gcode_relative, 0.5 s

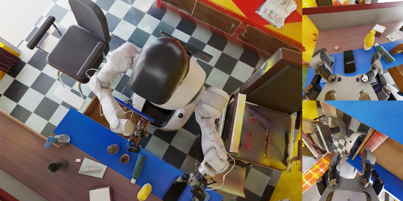R 297 12 899, -5 47 -88, 36 -81 -45, 68. L 452 348 1082, 93 -25 -26, -25 -97 1, 120. Camera 284 68 2112, -17 -10 -98, -49 87 0

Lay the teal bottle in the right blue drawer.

T1 G91 G1 X42.7 Y30.8 Z24.9 A-4.7 B-1.0 C2.6 S61.8
